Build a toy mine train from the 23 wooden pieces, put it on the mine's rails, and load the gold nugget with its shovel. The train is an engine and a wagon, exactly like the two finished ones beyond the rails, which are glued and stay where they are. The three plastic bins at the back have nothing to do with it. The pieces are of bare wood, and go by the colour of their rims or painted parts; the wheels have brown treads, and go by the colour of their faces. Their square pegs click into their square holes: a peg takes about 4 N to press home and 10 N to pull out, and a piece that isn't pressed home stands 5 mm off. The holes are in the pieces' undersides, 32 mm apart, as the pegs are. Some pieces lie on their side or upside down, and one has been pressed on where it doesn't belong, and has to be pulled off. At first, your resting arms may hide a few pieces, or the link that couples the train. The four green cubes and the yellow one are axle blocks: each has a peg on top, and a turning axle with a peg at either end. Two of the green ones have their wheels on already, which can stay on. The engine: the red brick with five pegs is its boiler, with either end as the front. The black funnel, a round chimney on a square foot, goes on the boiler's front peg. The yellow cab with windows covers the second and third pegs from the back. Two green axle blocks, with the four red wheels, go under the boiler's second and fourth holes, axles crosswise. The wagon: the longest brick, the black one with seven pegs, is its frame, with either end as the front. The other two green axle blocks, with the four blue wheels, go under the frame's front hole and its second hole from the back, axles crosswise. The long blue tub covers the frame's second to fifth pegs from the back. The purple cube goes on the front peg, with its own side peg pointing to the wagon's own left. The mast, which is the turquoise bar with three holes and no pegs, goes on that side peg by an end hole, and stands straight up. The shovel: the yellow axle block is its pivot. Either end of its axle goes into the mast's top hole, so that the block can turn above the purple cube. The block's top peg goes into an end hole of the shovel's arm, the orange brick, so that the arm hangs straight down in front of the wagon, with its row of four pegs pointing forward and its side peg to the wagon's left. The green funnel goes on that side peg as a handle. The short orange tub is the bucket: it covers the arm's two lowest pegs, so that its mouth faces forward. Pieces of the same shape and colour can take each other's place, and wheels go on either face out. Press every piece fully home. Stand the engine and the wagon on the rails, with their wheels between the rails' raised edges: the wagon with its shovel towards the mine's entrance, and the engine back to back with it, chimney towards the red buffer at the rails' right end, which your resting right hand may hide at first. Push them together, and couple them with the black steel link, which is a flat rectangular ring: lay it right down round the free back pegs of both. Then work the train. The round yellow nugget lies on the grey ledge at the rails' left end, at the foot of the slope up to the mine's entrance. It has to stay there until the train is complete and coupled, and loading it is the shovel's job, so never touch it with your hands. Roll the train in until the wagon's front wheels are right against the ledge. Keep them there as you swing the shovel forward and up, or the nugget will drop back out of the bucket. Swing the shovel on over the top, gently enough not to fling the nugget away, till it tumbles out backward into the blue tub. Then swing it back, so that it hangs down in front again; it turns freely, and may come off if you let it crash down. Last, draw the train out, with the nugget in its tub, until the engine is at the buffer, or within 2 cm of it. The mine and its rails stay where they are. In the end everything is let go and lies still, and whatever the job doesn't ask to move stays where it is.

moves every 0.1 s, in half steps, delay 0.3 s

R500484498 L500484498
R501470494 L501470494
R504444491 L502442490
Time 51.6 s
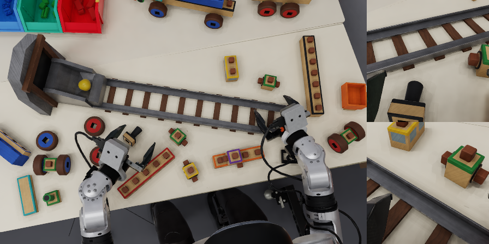C577 R553696311462537585590493544082e576682229 L472689290550534579585499447082e457678209

R504424489 L502424488
R514428488502504502500 L485426483502490498500
R523442486502508502500 L469436478502482498500
R539446485502514502500 L448440472502470498500
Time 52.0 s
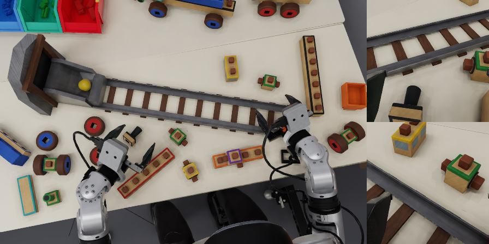C577 R553690310461537585589493544082e577682230 L473684289550535579585499447082e455677209

R548438484502516502500 L434436470502462500500
R554434483504518503500 L427438466502458500500
R556436482503520505500 L425444466502458500500
R560440480503522505500 L425450466504458499500
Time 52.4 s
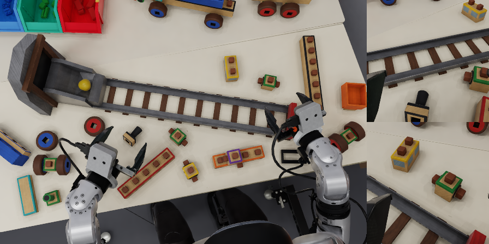C577 R557679307465535587592494540082e579680232 L467672285541533585590500457082e453675209

R564442481503522505500 L425454466504458499500
R545466486500516502500 L449474477500472498500e489488492
R547468486499516504500 L451478477500472498500e488484490
R552464485501518504500e523478508 L445474476500470498500
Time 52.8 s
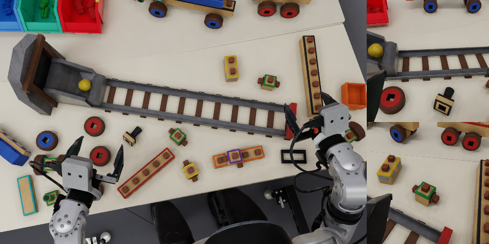C577 R566667305474531591595495529082e581679235 L454662280518530593598501480082e452674208

R566452482503524505500e534468502 L430464473504460499500
R562454483503522507500 L428468471500460498500
R541472487499514506500 L449486477498472498500e489484496
R535476488499510506500 L461488481499480496500
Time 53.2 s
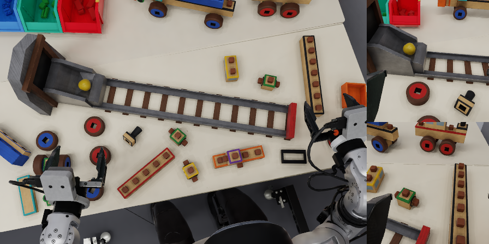C577 R575660303484529594598495518082e583676237 L445656276500528596600501499082e451673208

R532480490499510506500 L464486483501480496500
R534476490501510504500 L462480485500480498500
R530482491501510504500 L470486486498484498500
R523488494499508504500 L479494490498490498500e493484472
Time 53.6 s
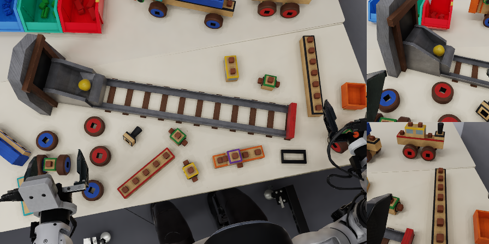C577 R582654300492527596599496509082e588671237 L436652272483528595599501517082e449670209

R525484494499508504500 L474490487498486498500e492480464
R530476491499510504500e524472482 L466478486502480498500
R526482492499508504500e520476481 L475478491505486497500
R511488496 L487490496503494496500
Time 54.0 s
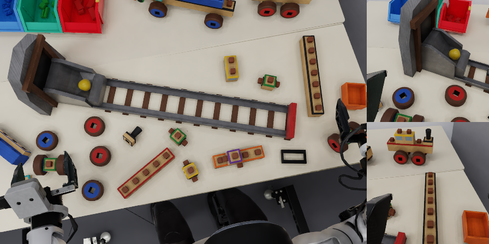C577 R587650299497526597600498504082e591668236 L431650270474528592596502527082e447668208

R504494501 L494500499
R504498499 L496500499
R506498499 L496500499
R506498501 L496500499
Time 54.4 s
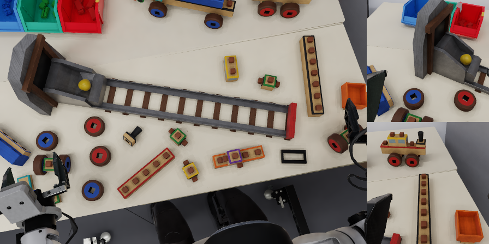C577 R590648298500526597600498501082e593665234 L427648269468527591594501533082e446665205

R504500501
hold
hold
hold
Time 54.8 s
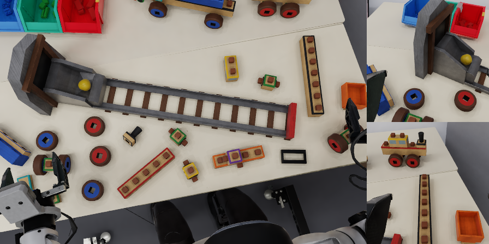C577 R590647298500526597600499501082e593665234 L427647269467527591594501534082e446665205

hold
R498510514497502508466
R497518530493502517466
R481534547485502528478
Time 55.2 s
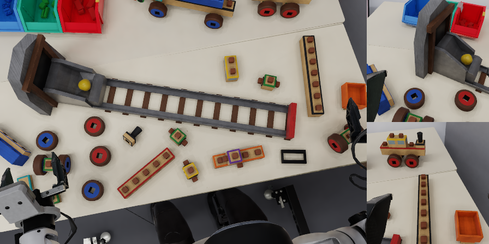C577 R590647298500526597600499500082e593665234 L427647269467527590594500534082e446665205

R473548558480502533495e501490514
R472542544483498525500e506488501
R466544541482498521500
R454540542484498520500
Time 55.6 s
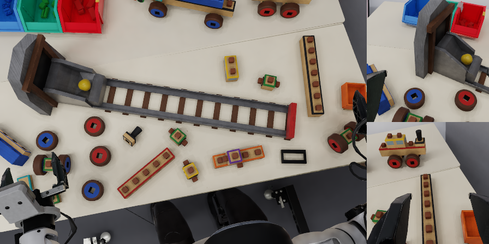C577 R590650304500530595600509497049e592665237 L427648269467527590594500534082e446665205

R447544545480498519500
R442550540479496514500
R437552535477494512500
R433550533480494509500
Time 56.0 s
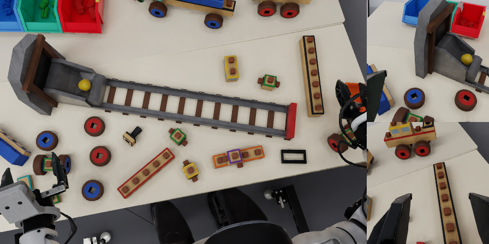C577 R584658311496540592598521495048e592664240 L427648269467527590594500534082e446665205

R430548528481492505500
R426548525481492503500
R427544523482492501500
R425542521484492497500e450516542
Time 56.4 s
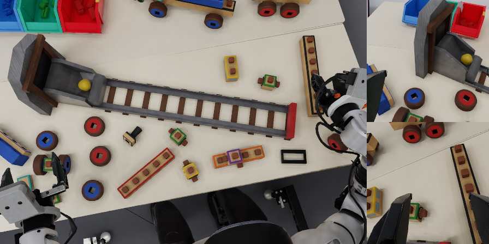C577 R574666318491550586596527494048e588665247 L427648269467527590594500534082e446665205

R425540519485490493500e446516541
R428540517488490490500
R430538516489490484500
R424538515491488482500
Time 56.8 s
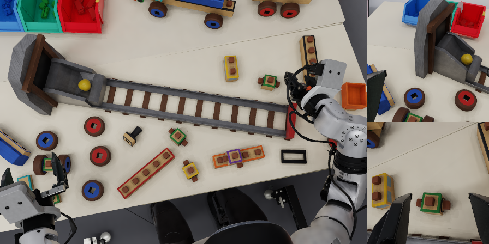C577 R562674322487559579596528495048e581667254 L427648269467527590594500534082e446665205

R424534515493488482500
R426532513495488481500
R430528514497488481500
R439522513499488484500
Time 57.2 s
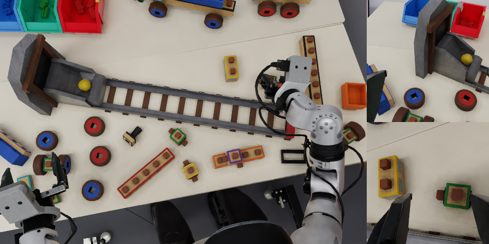C577 R550682324488567573598519498048e573669259 L427648269467527590594500534082e446665205

R447516511501490486500
R458508509502492490500
R462502507503492492500
R466498510505494493500
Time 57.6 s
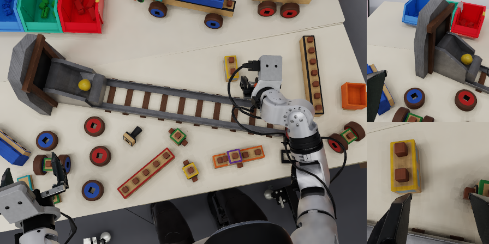C577 R541689326492571570600509503048e566669262 L427648269467527590594500534082e446665205

R466494510505492493500
R468494508505492495500
R470492509505494495500
R468492508505494495500
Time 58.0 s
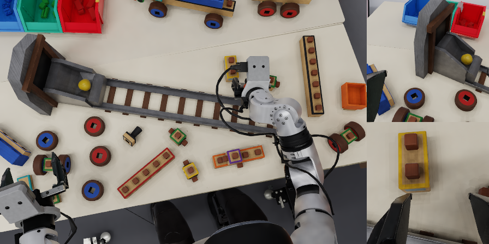C577 R537693326494573569600503505048e563669263 L427648269467527590594500534082e446665205

R468490508507494495500
R474490508507494497500
R477486506506494501500
R481482507506494501500
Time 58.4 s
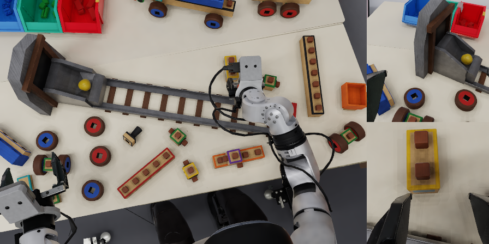C577 R534694327497573568600499506048e561668264 L427648269467527590594500534082e446665205

R481480505506494503500
R481480505506494501500
R481480505506496501500
R485484503506496501500
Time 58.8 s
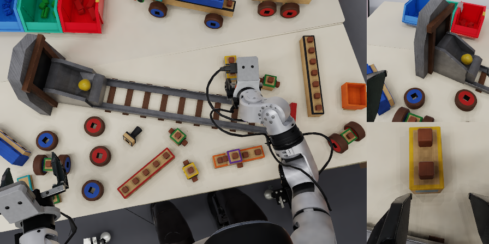C577 R534695327497573568600498507048e560668264 L427648269467527590594500534082e446665205

R491490503
R496494501
hold
hold
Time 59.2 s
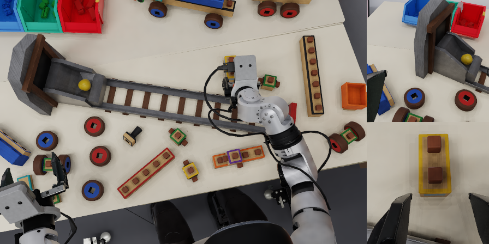C577 R532693327495572570600498509048e560668265 L427648269467527590594500534082e446665205

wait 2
R499504506
R498506510
R498512514
R500514512502502500500
R500516512
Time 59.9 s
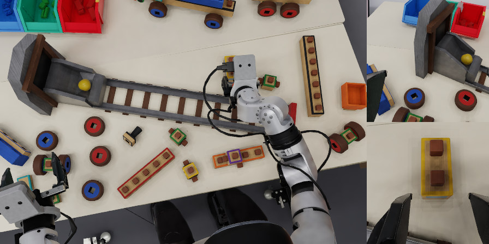C577 R531693328495571571600498510048e560668265 L427648269467527590594500534082e446665205

R498512512
R500516510
R500514512
R500516512
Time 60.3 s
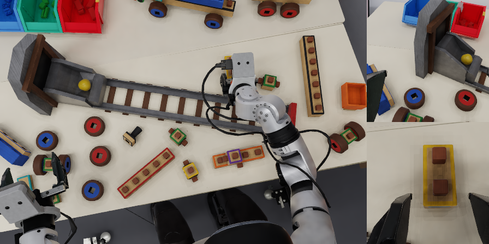C577 R531694330495570572600498509048e559667266 L427648269467527590594500534082e446665205

R502516513
R502516513
R500514510500500500500
R500514510
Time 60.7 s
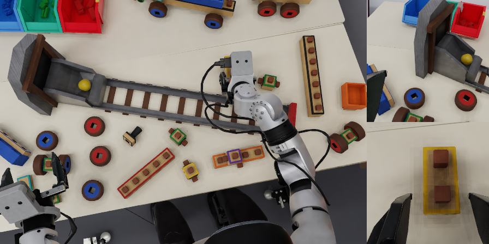C577 R530696332495570572600498509048e558666266 L427648269467527590594500534082e446665205

R500512510
R502514513
R502516513
R502516513
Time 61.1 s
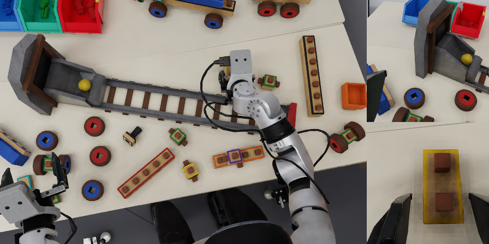C577 R530698334494570572600498509048e557665267 L427647269467527590594500534082e446665205

R502514511
R503510507
R504506503
hold
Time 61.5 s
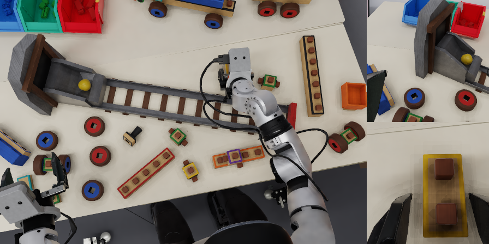C577 R530700336494570572600499509048e555664268 L427647269467527590594500534082e446665205

hold
hold
R500500500500500500460
R500500500500500500460
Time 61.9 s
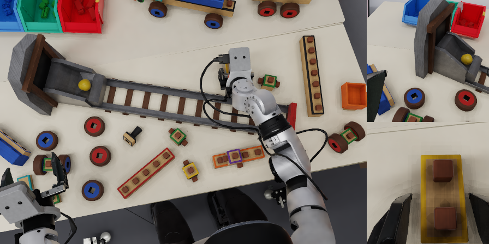C577 R530701337495570571600499509048e554663268 L427647269467527590594500534082e446665205

R500500500500500500465
R500500500500500500470
R500500500500500500470
R500500500500500500470
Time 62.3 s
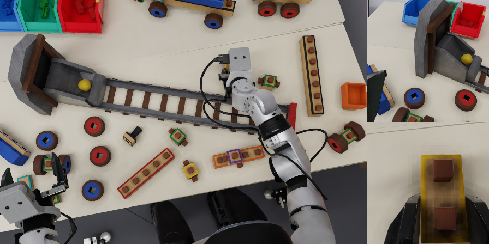C577 R530701337495570571600498509031e554663268 L427647269467527590594500534082e446665205

R500492500
R500484500
R498468500
R500456502 Le501490472
R490462490502490502490 L502504502502504500500e504492468
R480474476500480502490 L504504509506508501500
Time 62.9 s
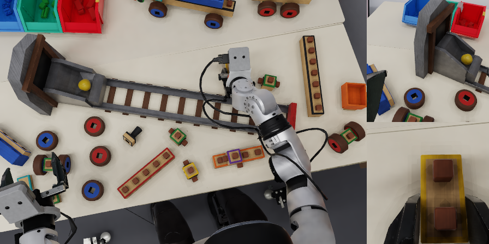C577 R530700337495570571600497510031e555663268 L427647269467527590594500534082e446665205

R468480462500468502490 L506508513508512499500
R460482452498462502490 L508518512506514499500
R457482447500456502490 L510520510506516499500e514510478
R451482444498454502490 L511522508504516501500e515510474
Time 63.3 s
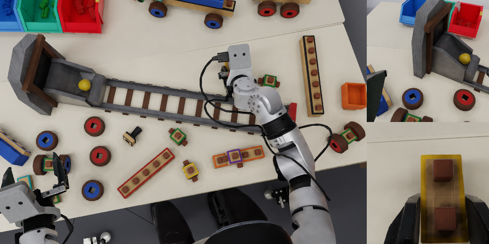C577 R528694335490569572599497516031e557662268 L427649269470527592595500531082e447664201

R455484443498454500490 L515520507506516501500
R453486443498454500490 L517518505508516501500
R457488443498454500490 L520522500506516501500
R457490443496454501490 L521522498506518501500
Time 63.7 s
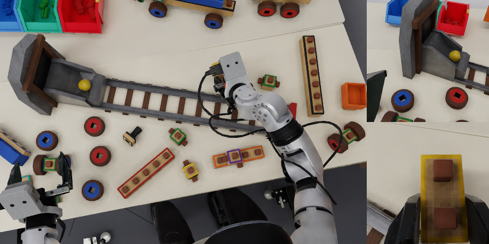C577 R521690327473569567592497540031e561663267 L429652271479524595598497522082e449667198

R458492442496456501490 L525524496506518501500
R457488443498456502490 L525526494506518501500
R457488443498456502490 L528528491506516501500
R459488446500456500490 L532528490508518501500
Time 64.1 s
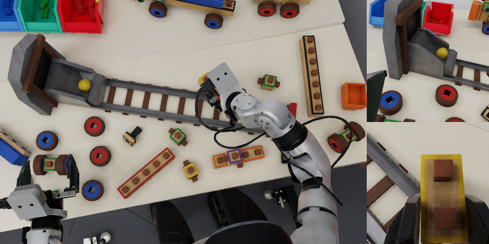C577 R514688318456570557577497563031e564662267 L432656271489521597599496512082e453670195

R461492448500456500490 L535528486508518501500
R461492448500456500490 L537528484506518501500
R460492450500458500490 L538528482506518501500
R460494450500458500490 L540526483506518501500
